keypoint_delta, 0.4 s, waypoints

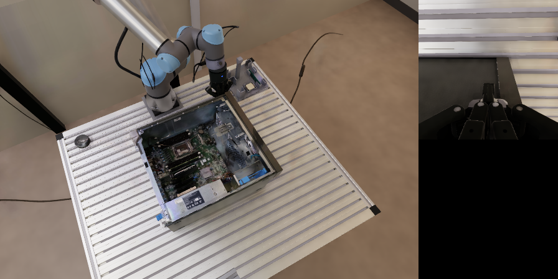R 51 874 664, 10 97 -23, 90 1 44, 0. Camera 997, 0 89 46, 100 0 0

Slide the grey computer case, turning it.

R544496482498499496499499494
